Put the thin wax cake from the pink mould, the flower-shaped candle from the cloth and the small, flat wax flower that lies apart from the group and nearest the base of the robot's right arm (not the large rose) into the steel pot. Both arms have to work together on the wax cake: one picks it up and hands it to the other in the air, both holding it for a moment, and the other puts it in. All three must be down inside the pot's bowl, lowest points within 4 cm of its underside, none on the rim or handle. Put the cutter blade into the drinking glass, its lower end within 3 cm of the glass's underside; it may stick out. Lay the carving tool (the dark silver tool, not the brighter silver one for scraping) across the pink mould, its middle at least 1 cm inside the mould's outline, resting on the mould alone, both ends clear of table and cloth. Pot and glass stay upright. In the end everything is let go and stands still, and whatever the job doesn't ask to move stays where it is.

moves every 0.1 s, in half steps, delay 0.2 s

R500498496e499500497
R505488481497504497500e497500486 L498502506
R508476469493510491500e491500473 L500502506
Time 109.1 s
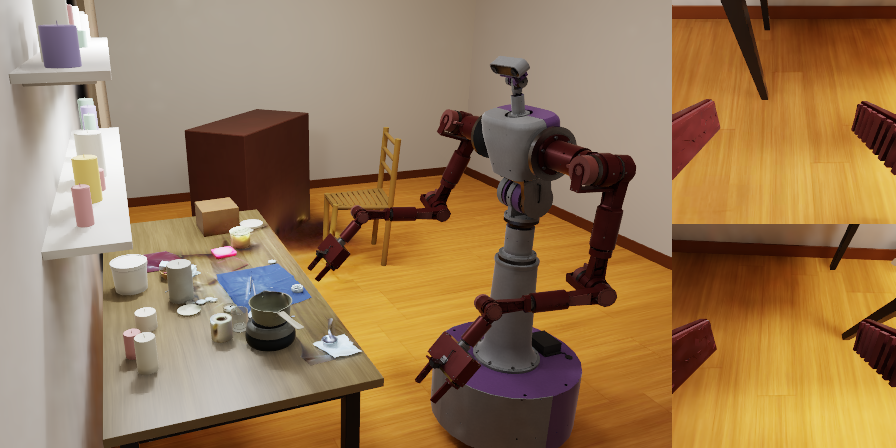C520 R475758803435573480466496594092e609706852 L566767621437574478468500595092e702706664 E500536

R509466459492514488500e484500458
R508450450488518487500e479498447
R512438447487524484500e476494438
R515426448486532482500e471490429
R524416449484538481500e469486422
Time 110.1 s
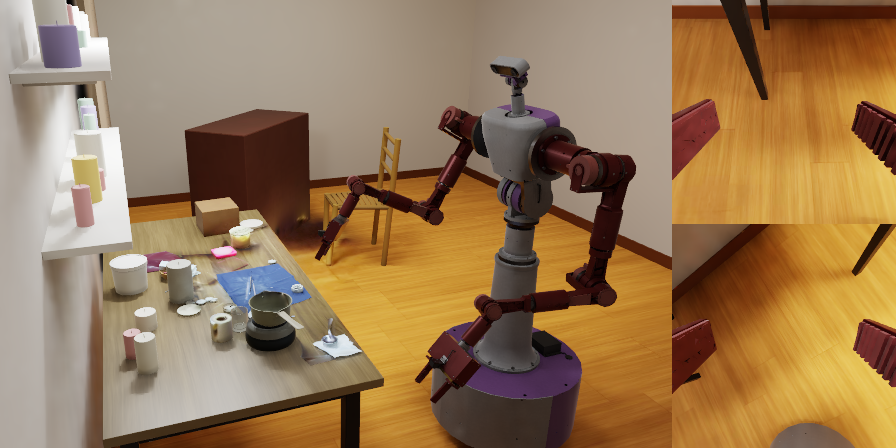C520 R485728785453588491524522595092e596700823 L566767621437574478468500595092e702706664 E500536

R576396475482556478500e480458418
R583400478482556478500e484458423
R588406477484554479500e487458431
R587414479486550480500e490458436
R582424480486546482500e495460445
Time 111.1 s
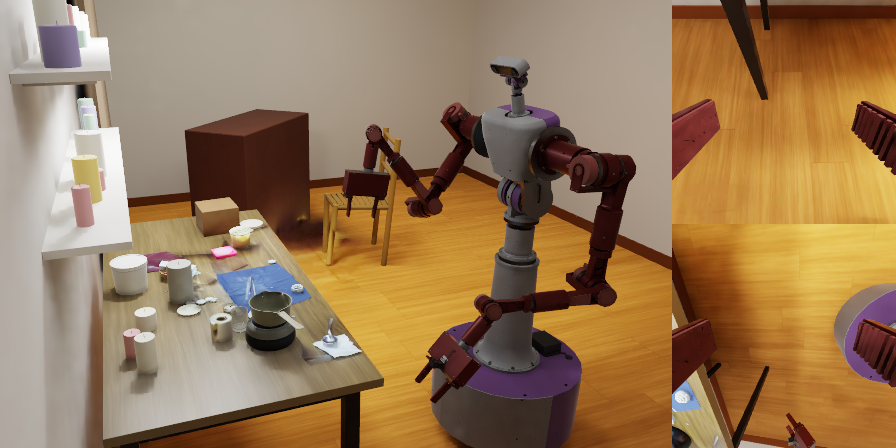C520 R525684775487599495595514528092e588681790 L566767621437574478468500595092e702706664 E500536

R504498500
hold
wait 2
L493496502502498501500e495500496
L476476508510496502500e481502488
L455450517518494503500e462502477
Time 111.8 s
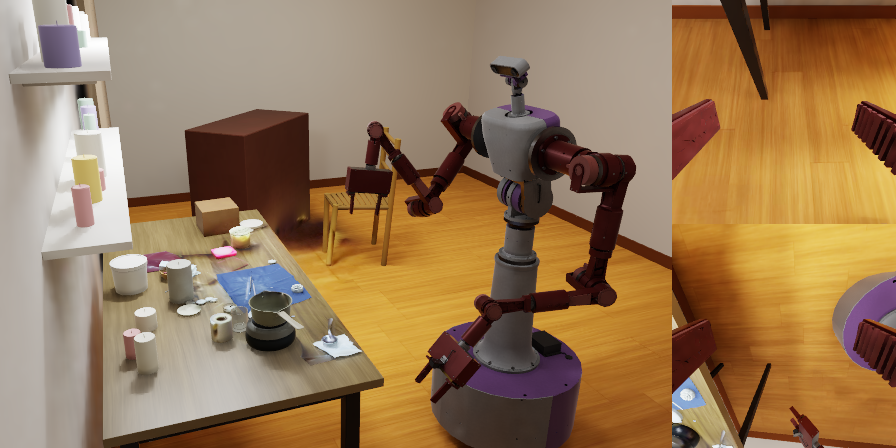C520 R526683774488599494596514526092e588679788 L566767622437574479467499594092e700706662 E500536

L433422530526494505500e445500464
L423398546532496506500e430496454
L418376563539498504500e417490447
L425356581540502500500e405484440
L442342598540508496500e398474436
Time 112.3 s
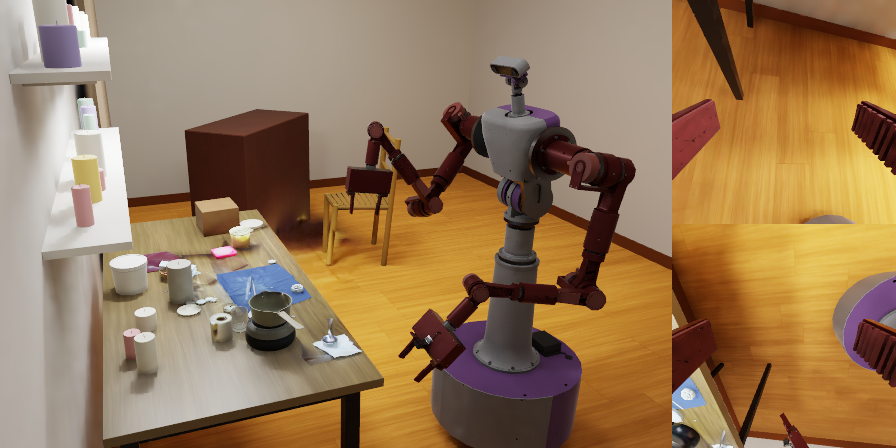C520 R526683774487599494596514526092e588679788 L550746633435576496463473589092e686705654 E500536

L465336609536514490500e397464433
L492336612529520485500e395454432
L521342608522524483500e401446435
L551356596514526480500e408440437
L573374577505526476500e415436442
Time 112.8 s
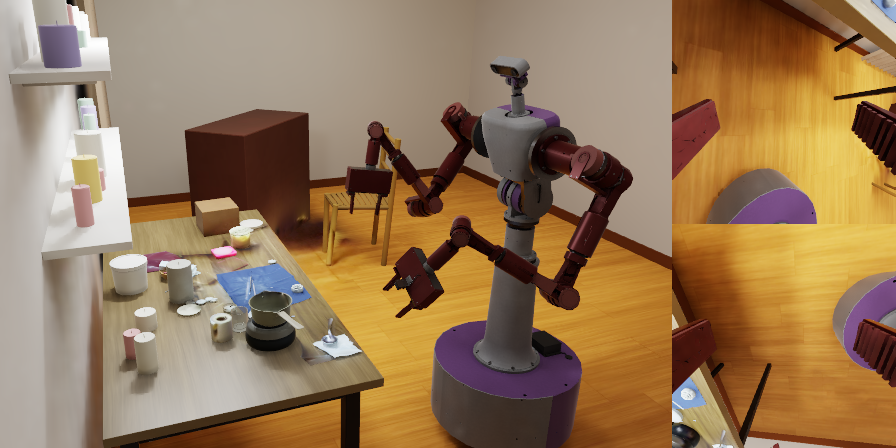C520 R526683774487599494596514526092e588679788 L544704662447579529469449580092e661695638 E500536

L584394555494526476500e424432448
L587414535489524479500e434434454
L584434517486520482500e448442461
L570450503484516485500e460450470
L553466496485510488500e470462478
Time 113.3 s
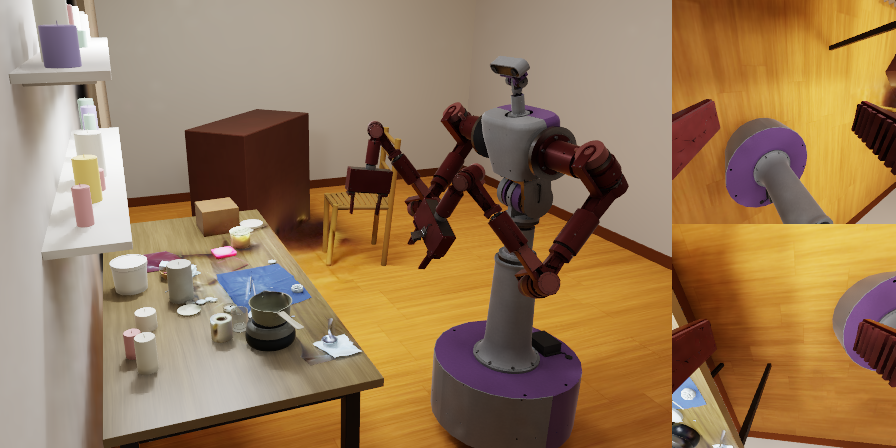C520 R526683774487599494596514526092e588679788 L564680675470588536476457587092e644681626 E500536

L529482496491506495500e483478487
L510492497e496492494
hold
hold
hold
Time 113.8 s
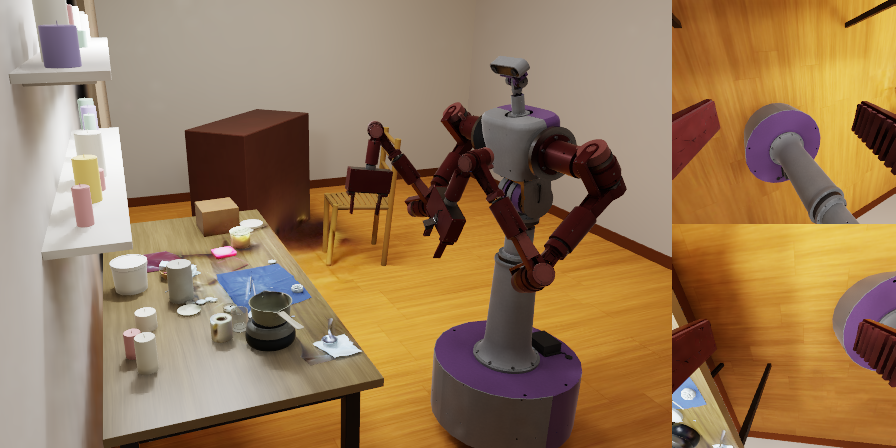C520 R526683774487599494596514526092e588679788 L573674675478593530480465592092e638674621 E500536

hold
B505498500
B510497500
B514496500
B518494500
B519494500
B519493500
B519493500
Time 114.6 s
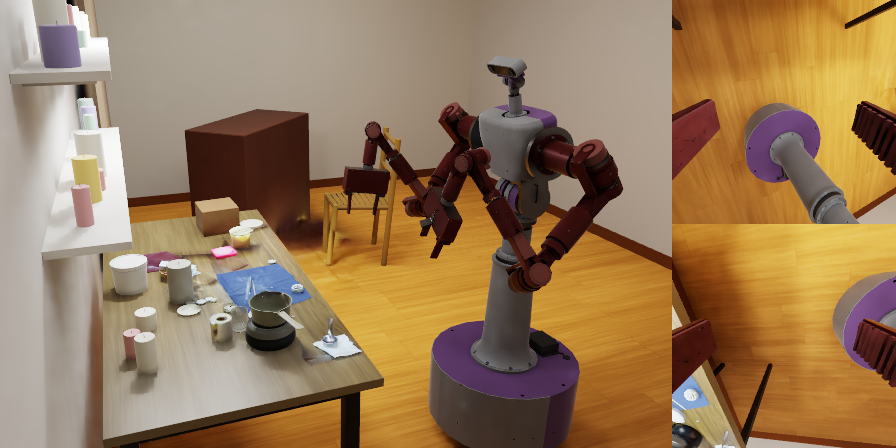C520 R522683774487599494596514526092e584679788 L570674675478593530480465592092e634674621 E500536

B519493500
B519494500
B519494500
B519494500
B519494500
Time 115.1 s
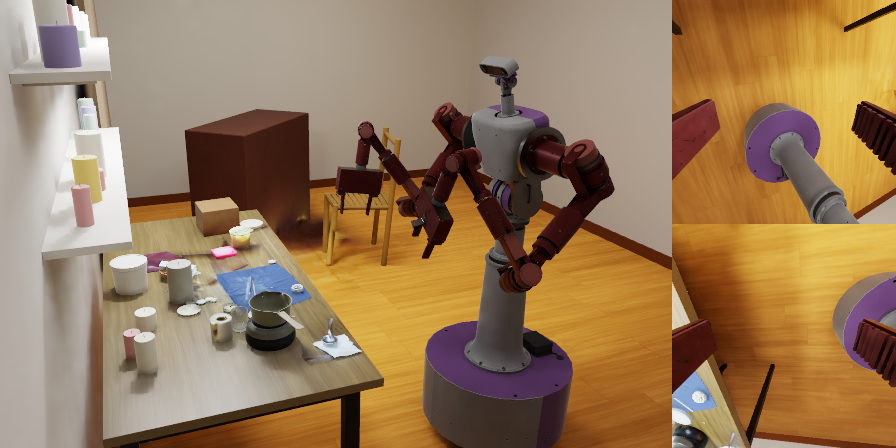C520 R516683773487599494596514526092e578679787 L563674674478593530480465592092e628674621 E500536

B519493500
B519493500
B519493500
B519493500
B519494500
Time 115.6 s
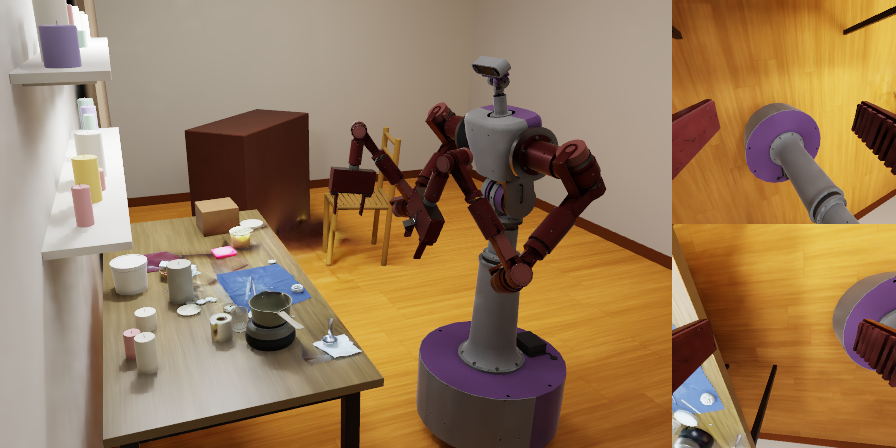C520 R509683773487599494596514526092e572679787 L557674674478593530480465592092e622674620 E500536

B519494500
B519494500
B519494500
B519493500
B519493500
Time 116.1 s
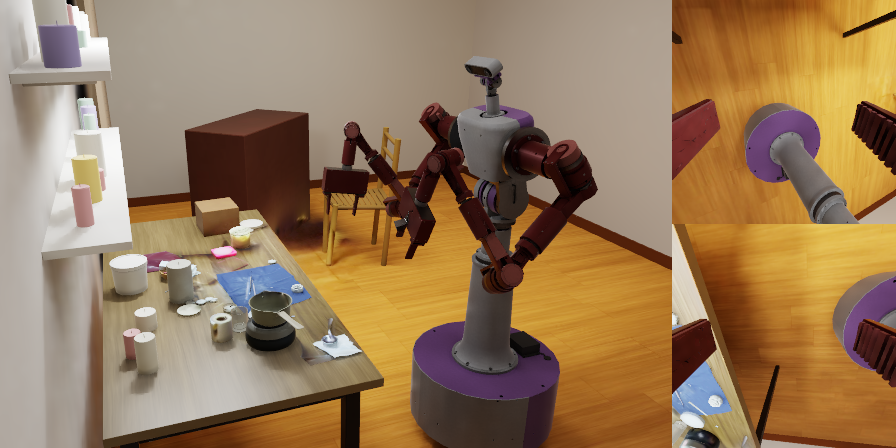C520 R504683773487599494596514526092e566679786 L551674673478593530480465592092e616674620 E500536

B520493500
B520494500
B520494500
B519494500
B519493500
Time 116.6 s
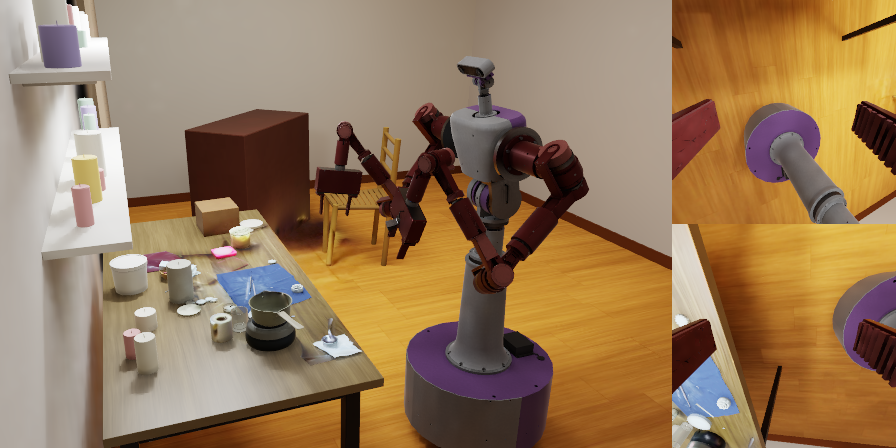C520 R497683772487599494596514526092e560679786 L545674673478593530480465592092e610674619 E500536

B519493500
B519493500
B519494500
B519494500
B519494500
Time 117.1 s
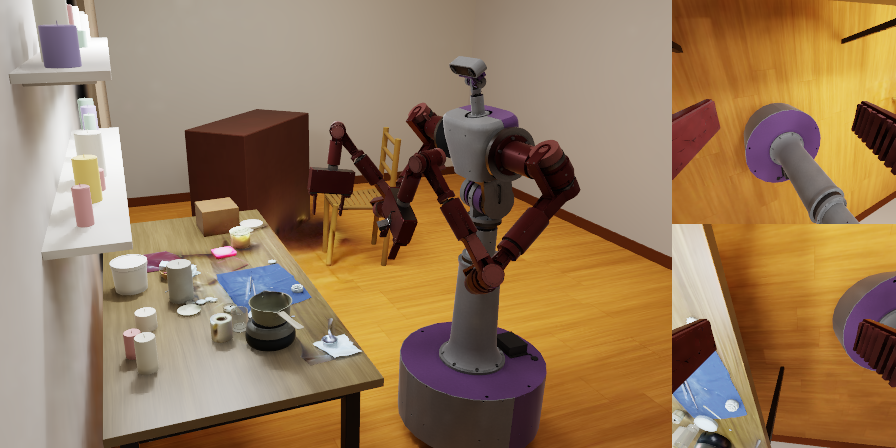C520 R491683772487599494596514526092e553679786 L538674673478593530480465592092e603674619 E500536

B519493500
B519493500
B519493500
B519494500
B519494500
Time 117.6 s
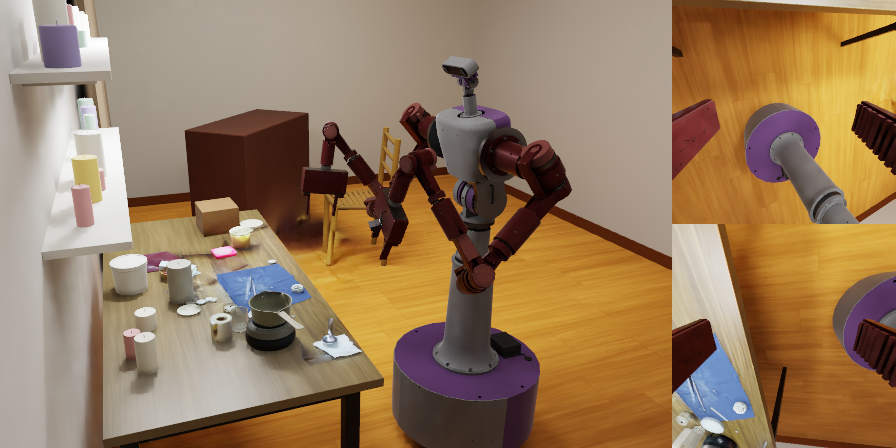C520 R485683771487599494596514526092e547679785 L532674672478593530480465592092e597674618 E500536

B519494500
B519493500
B519493500
B519493500
B519494500
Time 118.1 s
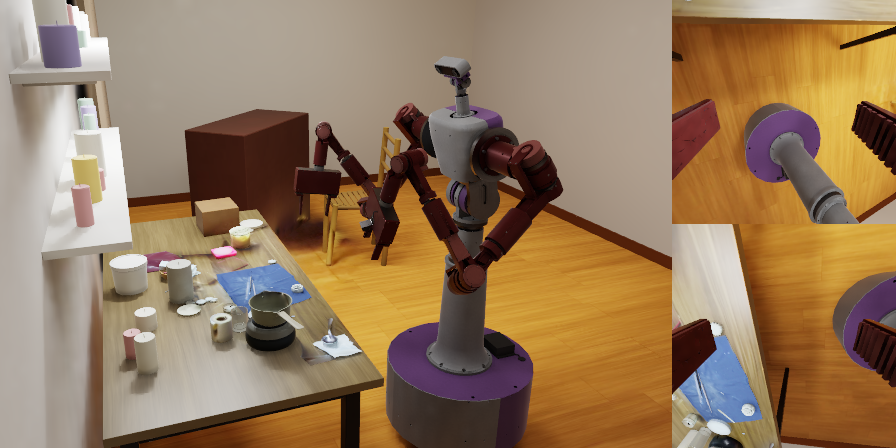C520 R478683771487599494596514526092e541679785 L526674672478593530480465592092e591674618 E500536

B519494500
B519494500
B519493500
B519493500
B520493500
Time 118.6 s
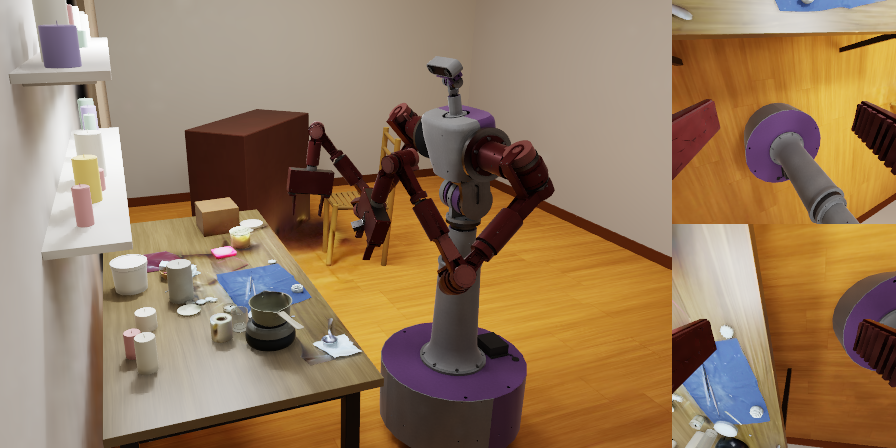C520 R472683770487599494596514526092e534679784 L520674671478593530480465592092e584674617 E500536

B520494500
B520494500
B519494500
B519493500
B519493500
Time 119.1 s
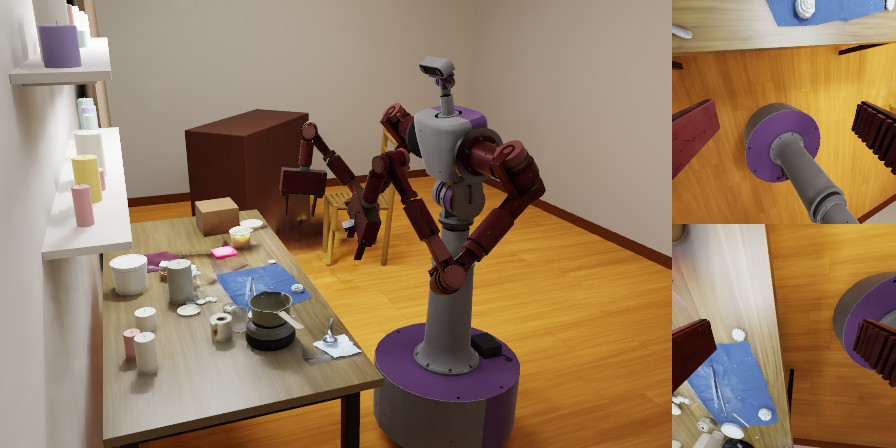C520 R465683770487599494596514526092e528679784 L513674671478593530480465592092e578674617 E500536

B519493500
B519494500
B519494500
B519494500
B519493500
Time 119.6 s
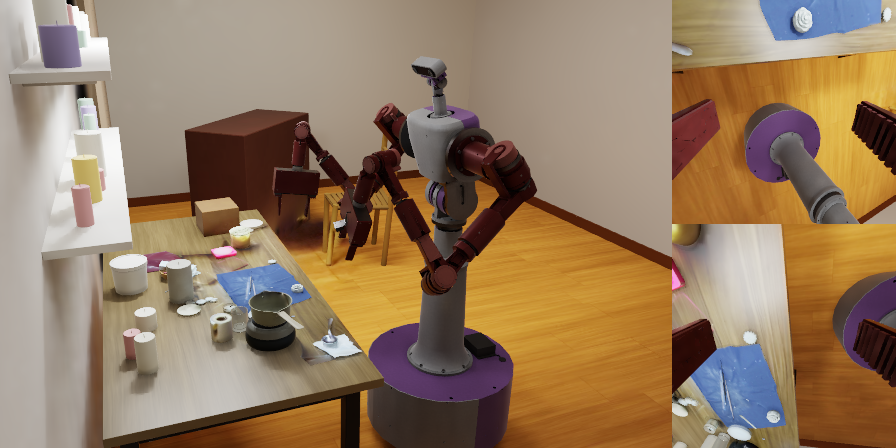C520 R459683769487599494596514526092e521679783 L506674670478593530480465592092e571674617 E500536

B519493500
B519493500
B519494500
B519494500
B519494500
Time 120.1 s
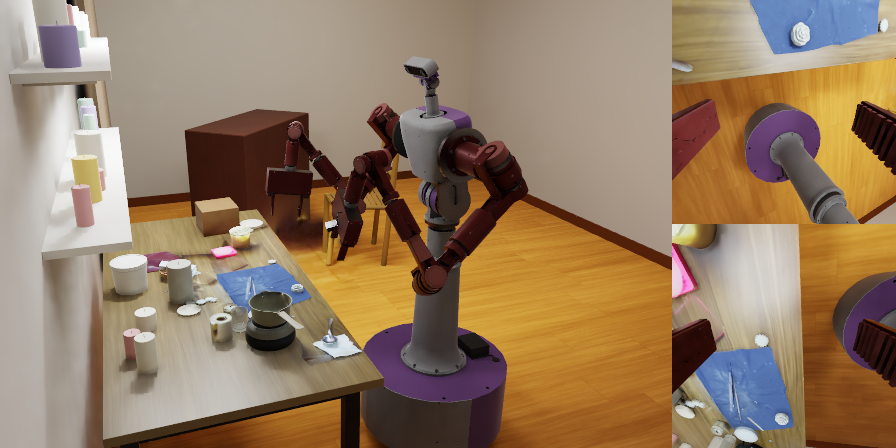C520 R452683769487599494596514526092e515679783 L500674670478593530480465592092e564674616 E500536

B519493500
B519493500
B519493500
B519494500
B519494500
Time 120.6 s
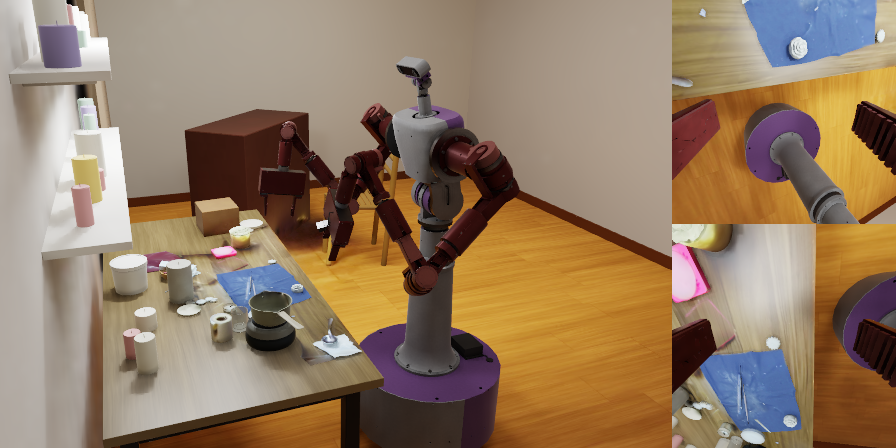C520 R446683769487599494596514526092e509679782 L494674670478593530480465592092e559674616 E500536

B519494500
B519493500
B519493500
B519493500
B519494500
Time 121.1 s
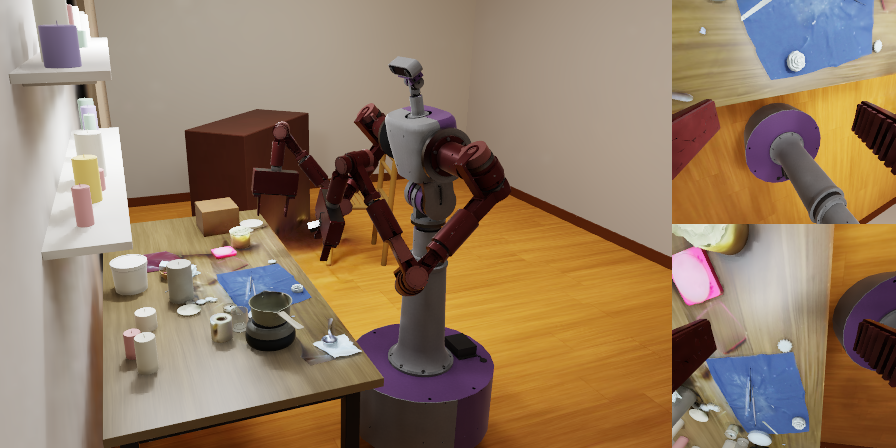C520 R440683768487599494596514526092e503679782 L488674669478593530480465592092e553674615 E500536

B520494500
B520494500
B520494500
B519493500
B519493500
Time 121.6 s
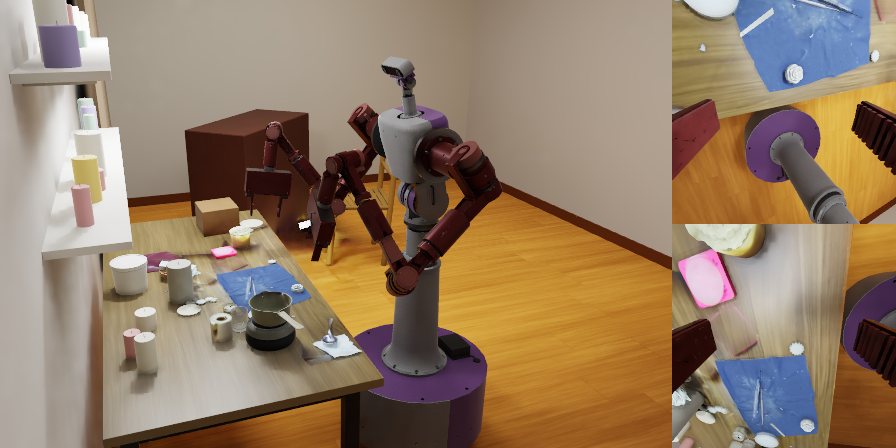C520 R434683768487599494596514526092e496679782 L481674669478593530480465592092e546674615 E500536

B519493500
B519493500
B519494500
B519494500
B519494500
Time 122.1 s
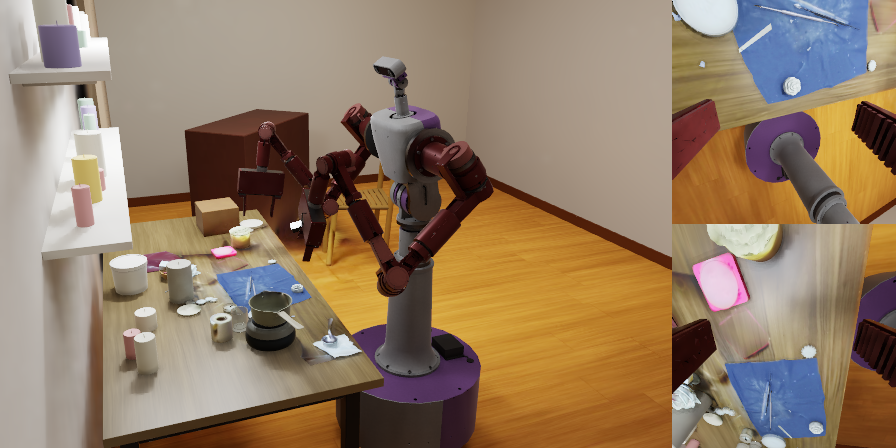C520 R427683767487599494596514526092e490679781 L475674668478593530480465592092e540674614 E500536

B519494500
B519493500
B519493500
B519493500
B519493500
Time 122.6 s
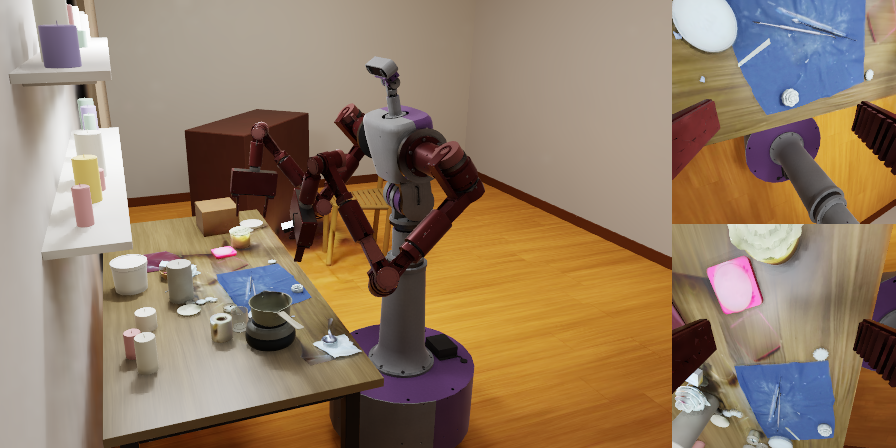C520 R420683767487599494596514526092e483679781 L468674668478593530480465592092e533674614 E500536

B519494500
B519494500
B519494500
B519494500
B519493500
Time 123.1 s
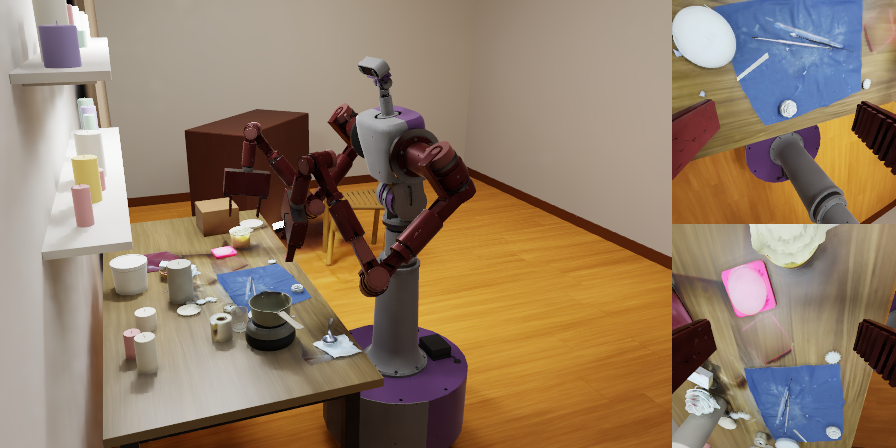C520 R414683766487599494596514526092e477679780 L462674667478593530480465592092e526674614 E500536

B519493500
B519493500
B519493500
B519494500
B519494500
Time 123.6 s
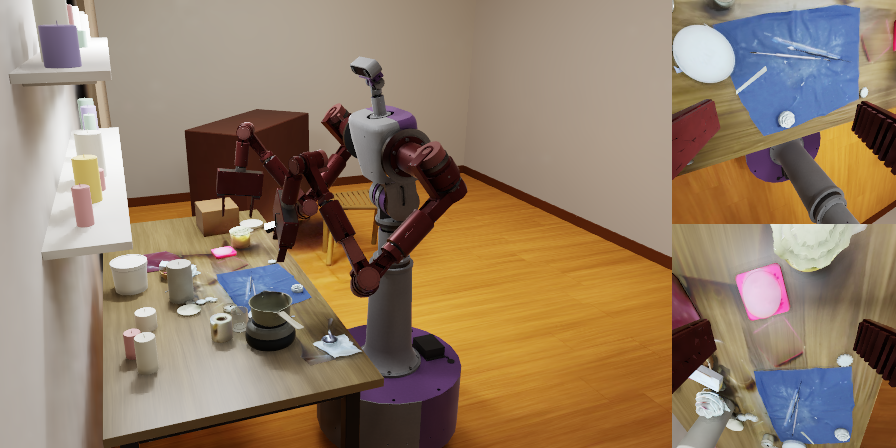C520 R408683766487599494596514526092e471679780 L456674667478593530480465592092e521674613 E500536

B519494500
B520494500
B520493500
B515495500
B510496500
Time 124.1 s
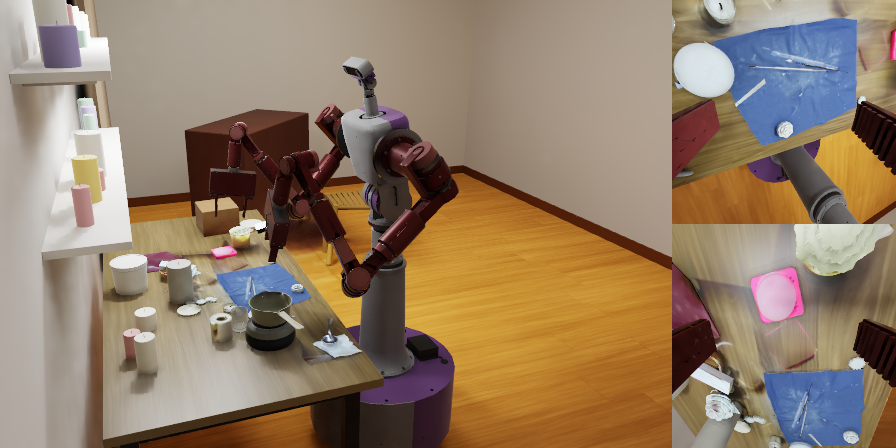C520 R402683766487599494596514526092e465679779 L450674666478593530480465592092e515674613 E500536

B505498500
hold
hold
hold
E500607
E500607
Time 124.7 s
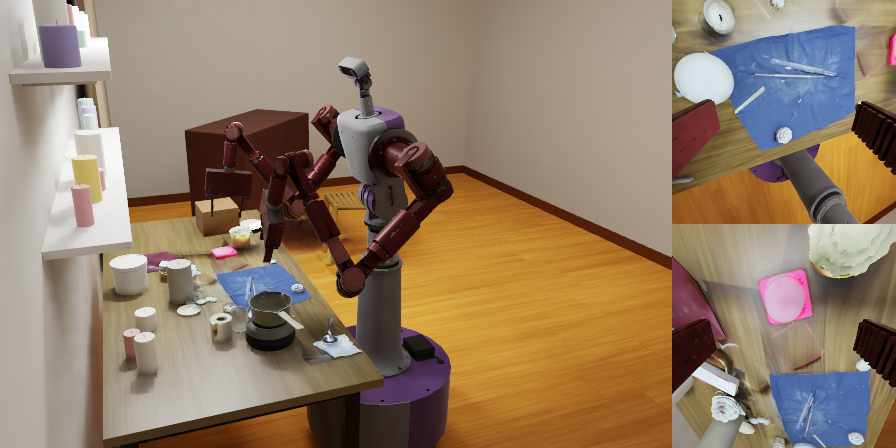C520 R399683765487599494596514526092e462679779 L447674666478593530480465592092e511674612 E500540

E500564
E500516
hold
hold
R498508499500504500500e502502501
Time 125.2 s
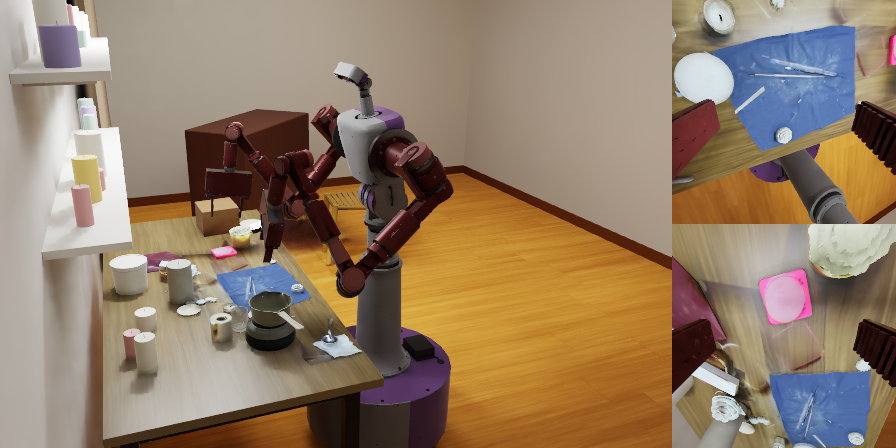C520 R399683765487599494596514526092e462679779 L447674666478593530480465592092e511674612 E500557

R492526499501514496500e504508506
R486550497501526492500e507512511
R482572496501534487500e510516514
R484584496501538485500e511518517
R488588498503538486500e513520518
R494584500502536488500e513518518
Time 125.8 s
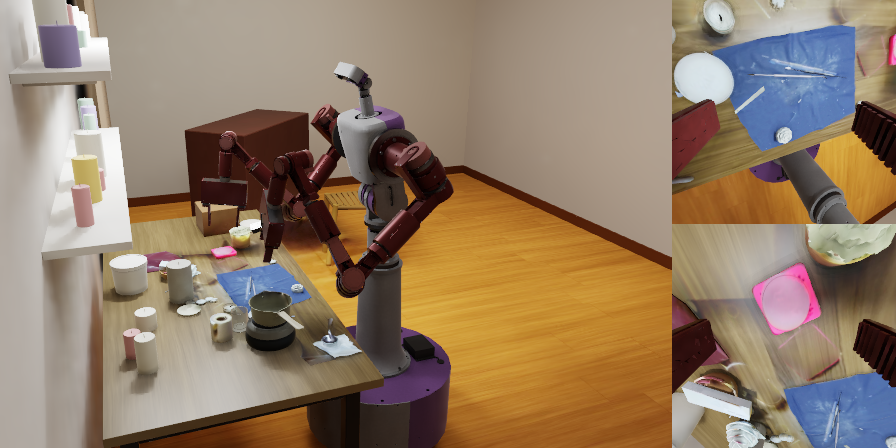C520 R396696764493600498600507500092e463682782 L447674666478593530480465592092e511674612 E500557

R498570499502528490500e511516515
R500544500502516494500e507510509
R500516500501506498500e503504503
hold
hold
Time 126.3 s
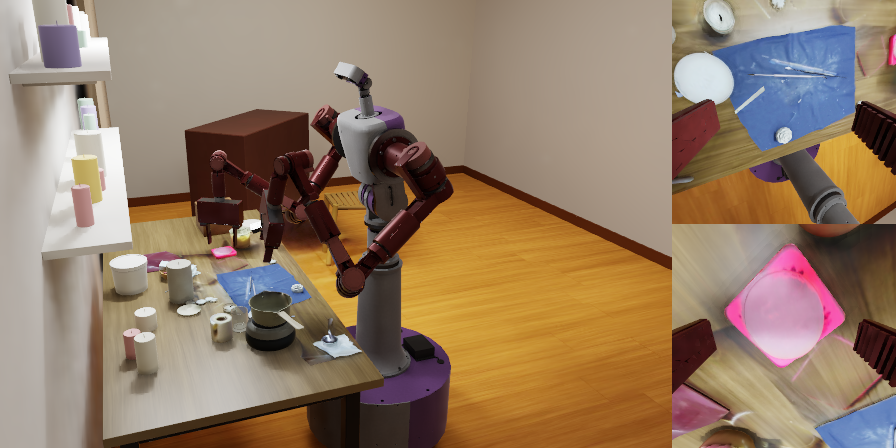C520 R395710764500600500598500479092e465685784 L447674666478593530480465592092e511674612 E500557

hold
hold
R500508500500500500486
R500512500500500500486
R499514502500500500495
R499510502e492512522
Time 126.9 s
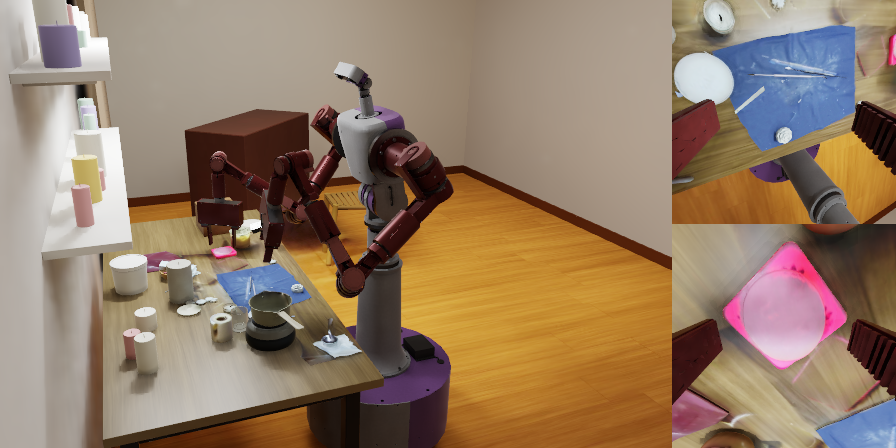C520 R395711764500600500598500479080e466686785 L447674666478593530480465592092e511674612 E500557

R502510501e490514526
R501510503
R499510502
R499508502
R500508500
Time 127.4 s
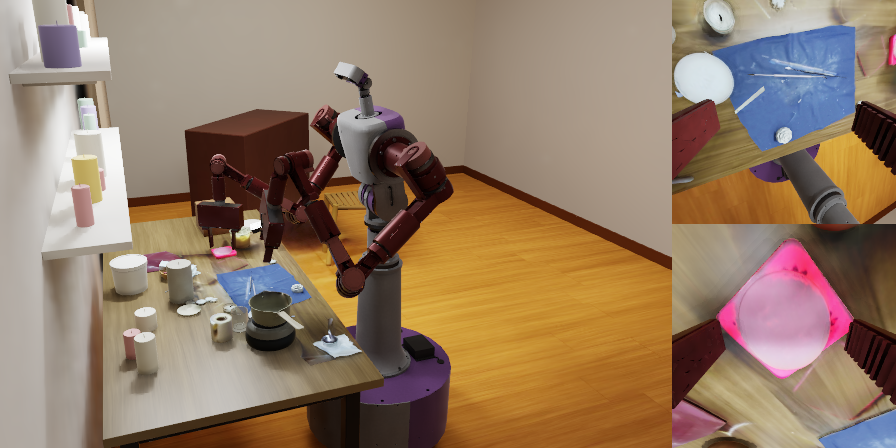C520 R395713764500600499598500478080e465688789 L447674666478593530480465592092e511674612 E500557

R500508500e490508520
R500508500e489510524
R499508502
R499508502
R501508503
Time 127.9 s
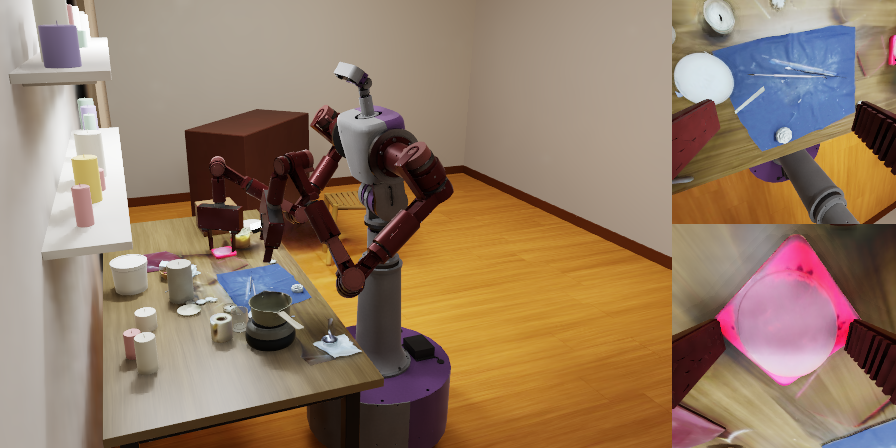C520 R394715764500600499598500478080e464689791 L447674666478593530480465592092e511674612 E500557

R502508501
R500508500
R500508500e492506516
R500504500e489506517
hold
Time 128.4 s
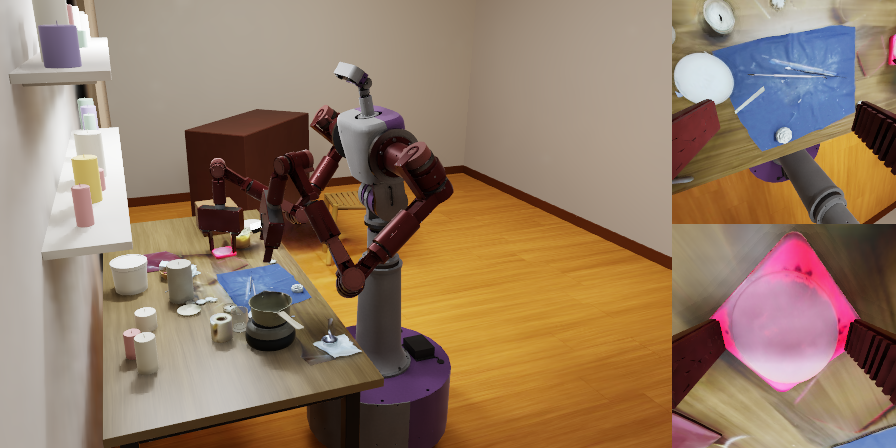C520 R395717764500600499598500478080e465690792 L447674666478593530480465592092e511674612 E500557

hold
hold
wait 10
R500504500500500500495
R500504500500500500495
R500500500500500500495
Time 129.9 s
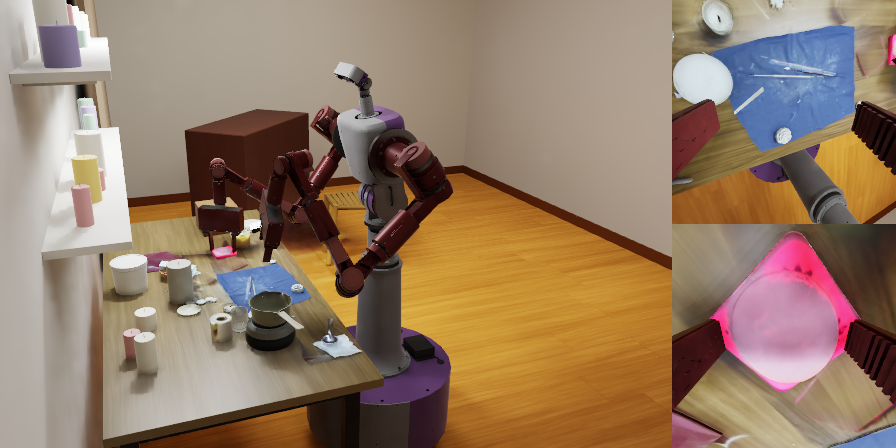C520 R395717764500600499598500478079e464691794 L446674667478593530480465592092e511674613 E500557

R501504503503500499492
R500500500501500498495
R501500503502500501492
R502496501502500501495
R500500500500500500492
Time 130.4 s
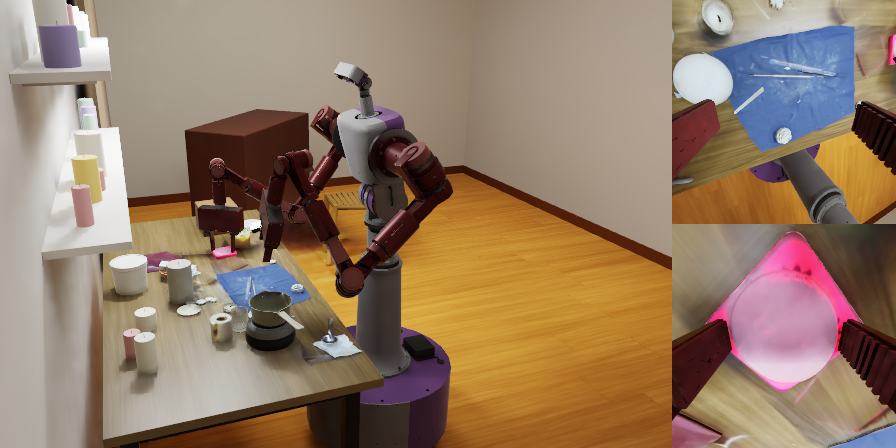C520 R395717764500600499598500478070e464690794 L446674667478593530480465592092e511674613 E500557

R500500500500500500495
R500500500500500500492
R500502500500500500495
R500500500500500500495
R502496501500500500506
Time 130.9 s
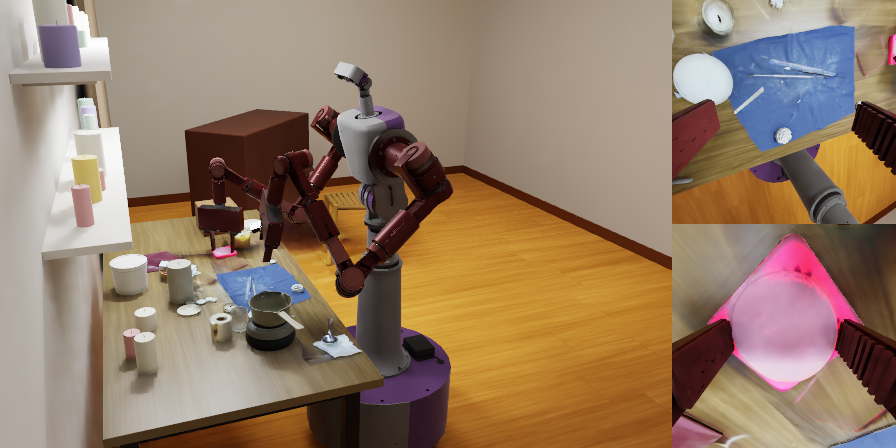C520 R395716764500600499598500478067e464690794 L446674667478593530480465592092e511674612 E500557

R500492500
R498494493
R497498486501502498506
R496500488
R497500486500502500506
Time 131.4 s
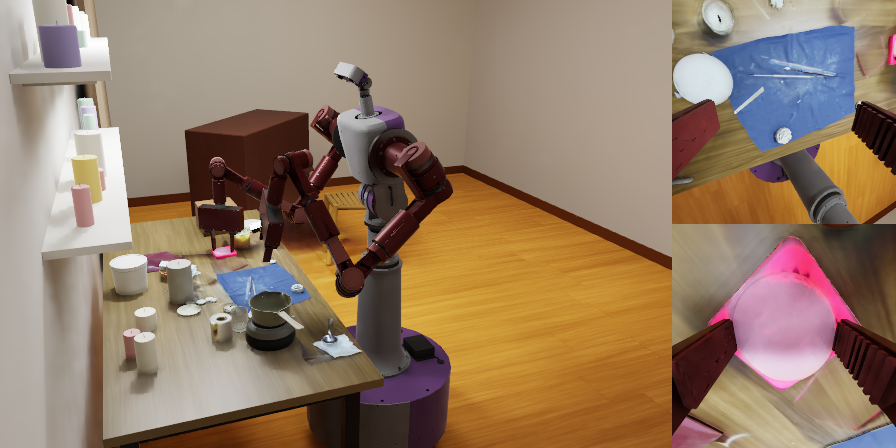C520 R395716764501600500597499477062e463690794 L446674667478593530480465592092e511674612 E500557

R499500487
R498500489500502500506e491500507
R497500490e488502510
R496500494500502500506
R496500492
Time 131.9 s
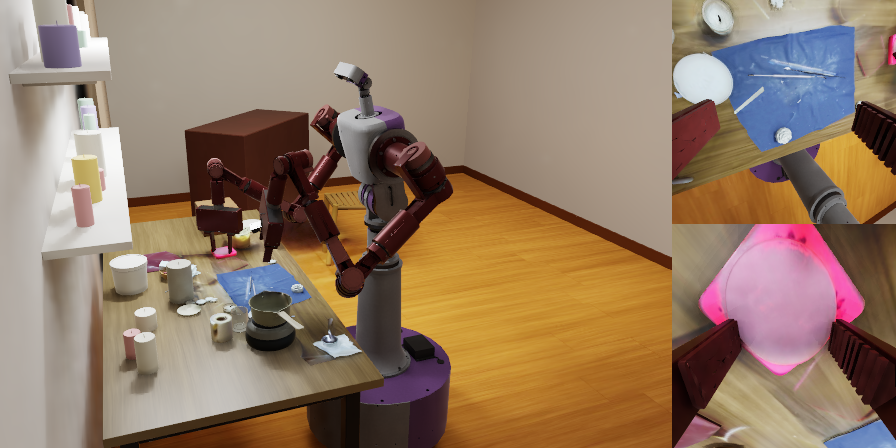C520 R394716760501600500597499476057e462689793 L446674667478593530480465592092e511674612 E500557

R499500491500502500506
R498500493
R498500493500500500506
R498500493e491502507
R498502493500502500506e490502509
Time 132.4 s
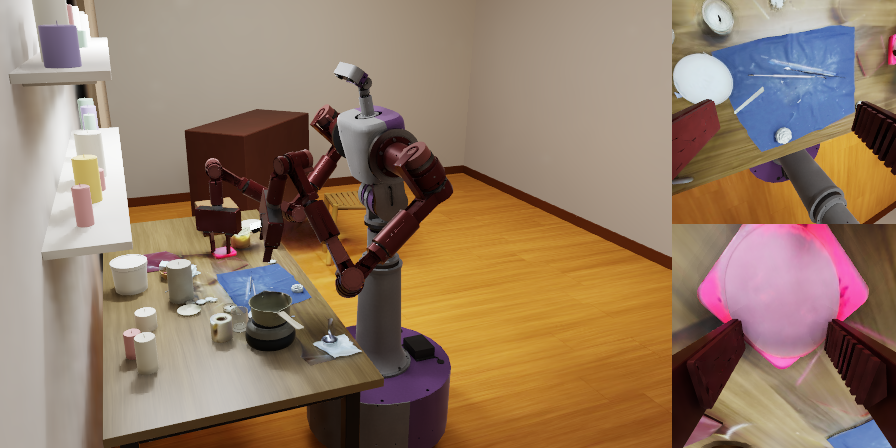C520 R394716759501600500597499474052e461688793 L446674667478593530480465592092e511674612 E500557

R496502494
R498500493500500500506
R498500493
R498500493500502500506
R498500493
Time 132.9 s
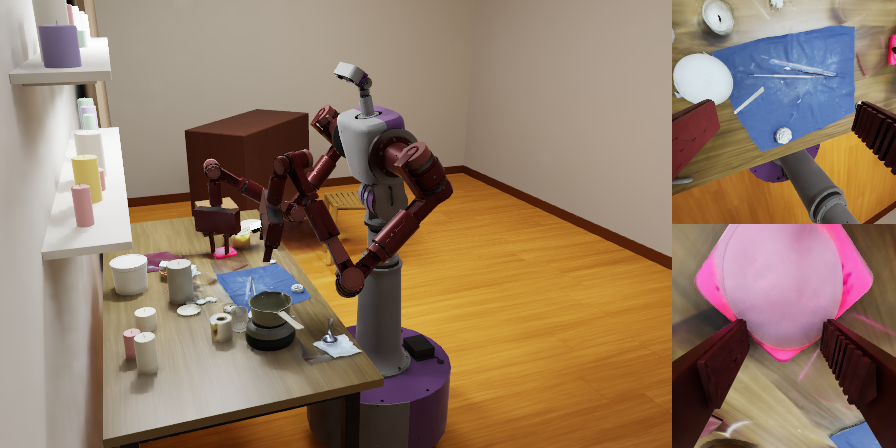C520 R393716757501600500596499474046e459688793 L446674667478593530480465592092e511674612 E500557

R500500496500502500506
Re493502508
R500500500500500500506e492502510
hold
R500502500500500500506
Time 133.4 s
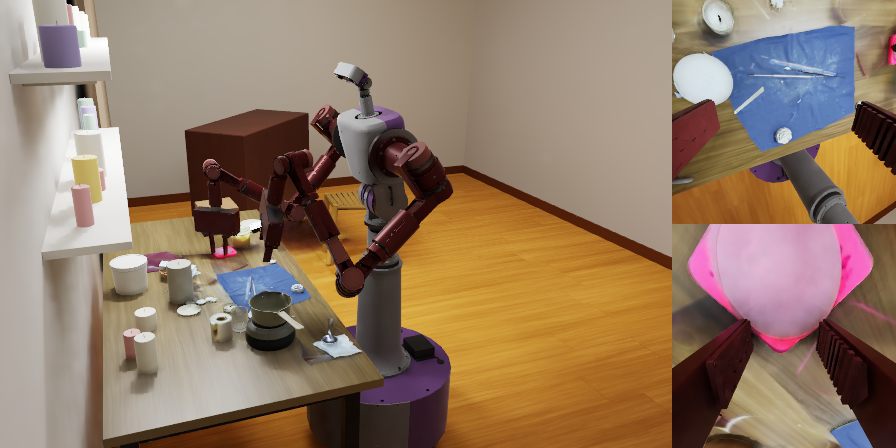C520 R393715756501600500596499472041e459688793 L446674667478593530480465592092e511674612 E500557

hold
R500500500500500500506
hold
R500502500500500500506
hold
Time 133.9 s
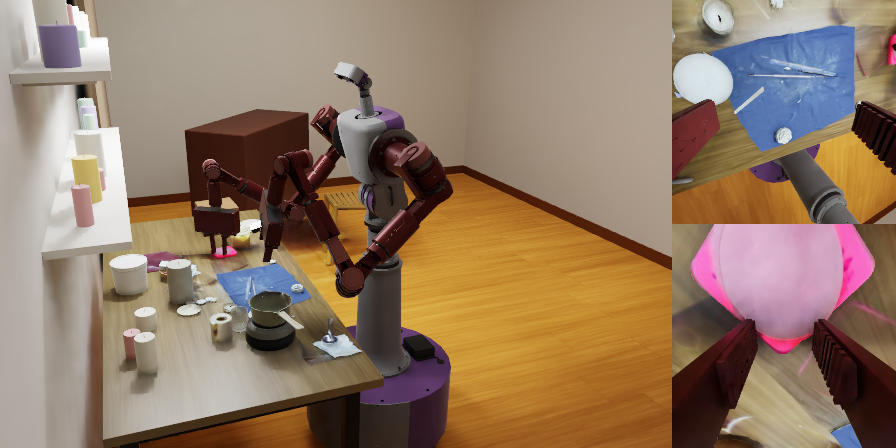C520 R393715756501600500596499473035e459688793 L446674667478593530480465592092e511674612 E500557

R500500500500500500506
hold
R500502500500500500506
hold
R500500500500500500506
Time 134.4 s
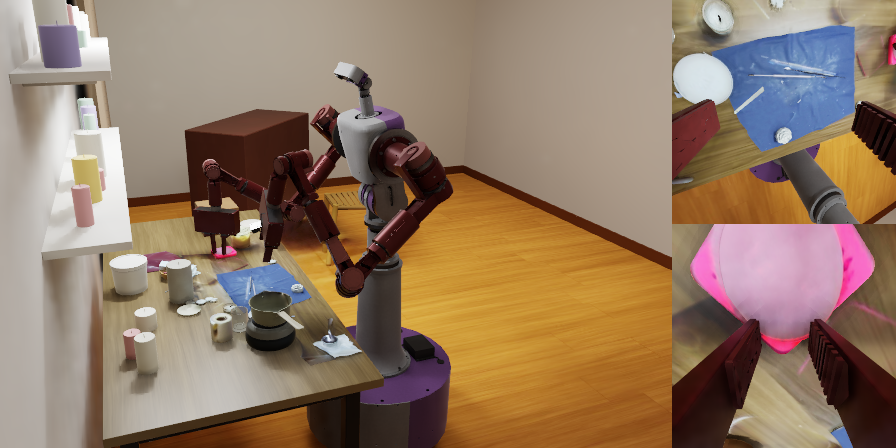C520 R393715756501600500596499473030e459688793 L446674667478593530480465592092e511674612 E500557

hold
R500502500500500500506
hold
R501500498500500500506
hold
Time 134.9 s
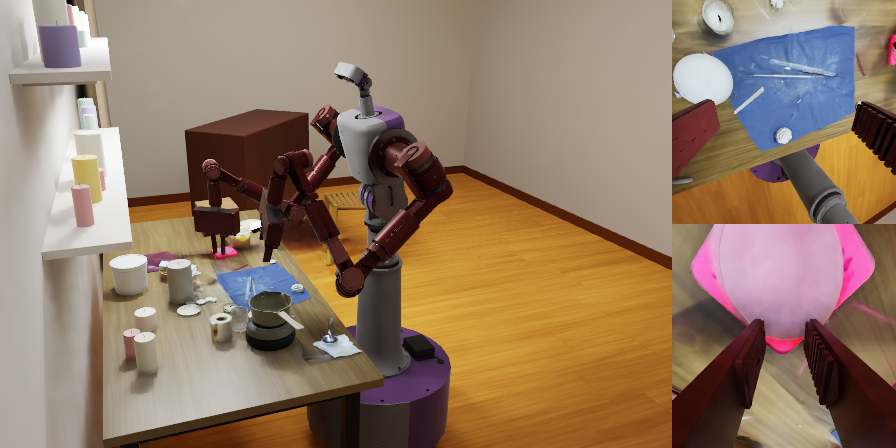C520 R393715756501600500596499473024e459688793 L446674667478593530480465592092e511674612 E500557

R500502500500500500506
hold
R502500501500500500506
hold
R500502500500500500506
